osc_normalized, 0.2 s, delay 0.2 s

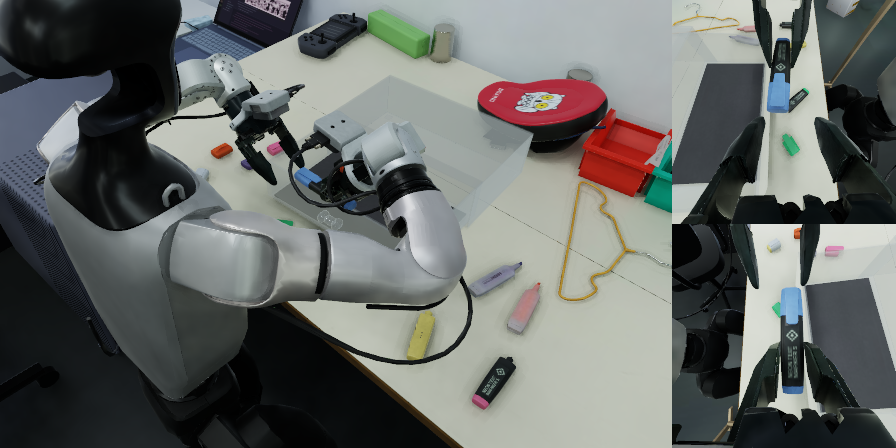R 270 -12 132, -1 64 -77, 100 -3 -3, 24. L 259 76 130, 1 -78 -62, -100 -3 3, 52. Camera -181 -432 667, 53 48 -70, 68 -74 0

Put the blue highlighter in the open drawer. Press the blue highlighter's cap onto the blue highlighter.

[0.121, 0.097, -0.010, 0.033, -0.006, -0.143, 0.85, -0.021, 0.013, -0.061, 0.006, 0.002, 0.112, -0.27]
